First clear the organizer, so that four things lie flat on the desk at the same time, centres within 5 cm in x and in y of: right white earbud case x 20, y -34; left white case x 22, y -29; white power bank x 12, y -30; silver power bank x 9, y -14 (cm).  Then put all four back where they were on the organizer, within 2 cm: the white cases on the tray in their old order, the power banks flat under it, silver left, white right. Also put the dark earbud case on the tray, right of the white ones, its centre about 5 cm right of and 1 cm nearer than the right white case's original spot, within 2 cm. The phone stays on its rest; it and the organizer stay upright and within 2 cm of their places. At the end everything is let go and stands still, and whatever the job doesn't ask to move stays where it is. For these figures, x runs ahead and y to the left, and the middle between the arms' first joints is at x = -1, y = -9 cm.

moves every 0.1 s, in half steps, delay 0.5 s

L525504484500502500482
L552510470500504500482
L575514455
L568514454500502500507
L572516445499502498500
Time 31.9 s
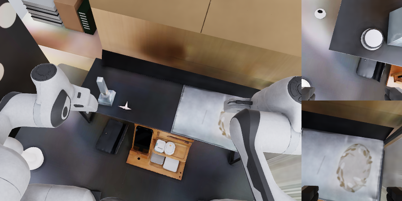C565 R588679322502597523600500491078e575633190 L429708333501600502600499495079e423623217

L573516440
L580518433499502498500
L563516443
L564516440
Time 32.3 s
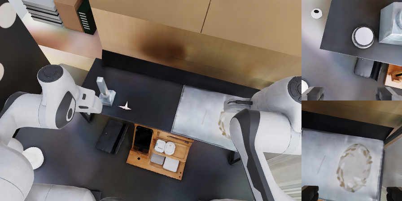C565 R588679322502597523600500491078e575633190 L435709332500600502600500492059e423624216

L569518440501502497500
L579520434
L560516445
L561518443499502498500
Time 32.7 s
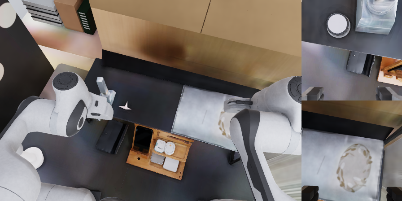C565 R588679322502597523600500491078e575633190 L445710326500600501600501490059e422625213

L563518443
L575520436499502498500
L558518446
L560518445
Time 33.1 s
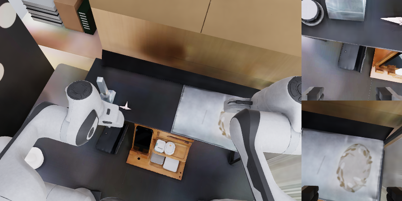C565 R588679322502597523600500491078e575633190 L454712321500600501599500489059e420627210

L562520444499502498500
L568522443
L556520450
L551520458502500499500
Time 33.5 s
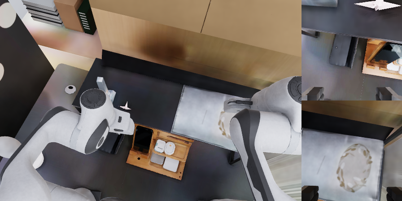C565 R588679322502597523600500491078e575633190 L464713315500600501599500487059e418628209

L544520465
L542520469499500498500
L538520471
L535520473e505494508
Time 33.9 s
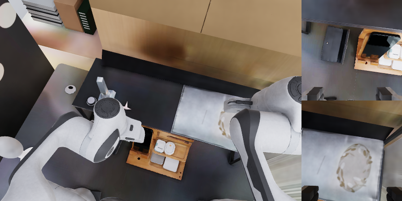C565 R588679322502597523600500491078e575633190 L473715308499600500599501484059e416628209

L533520477e509492511
L530520481
L528518485497500499500
L528516485
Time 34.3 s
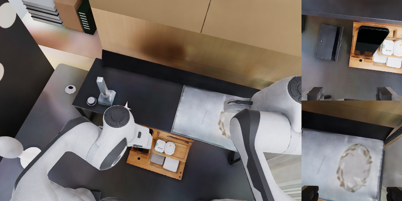C565 R588679322502597523600500491078e575633190 L480716303499600502599501483059e415629208

L530516483
L526516486
L524514489494498499500
L521514492493498497500
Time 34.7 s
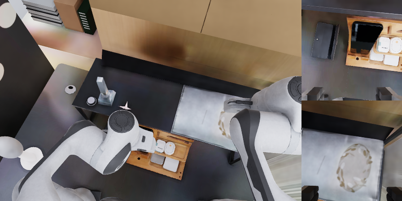C565 R588679322502597523600500491078e575633190 L484716300499600502598501482059e415629208

L519514493493498497500
L519514493493498497500
L519514493494498499500
L516512495
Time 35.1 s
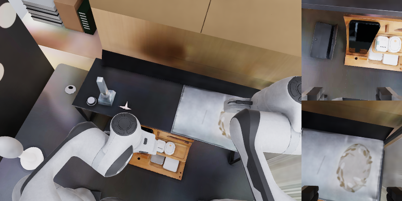C565 R588679322502597523600500491078e575633190 L485717299499600503598502481059e415629208

L512508497
L509504499
hold
hold
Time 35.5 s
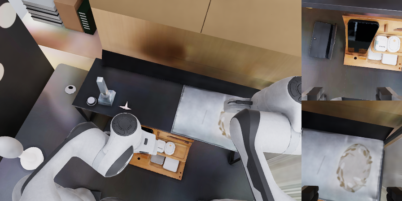C565 R588679322502597523600500491078e575633190 L485717299499600502598501482059e415629208

hold
L497498499
L496498500
L496498500
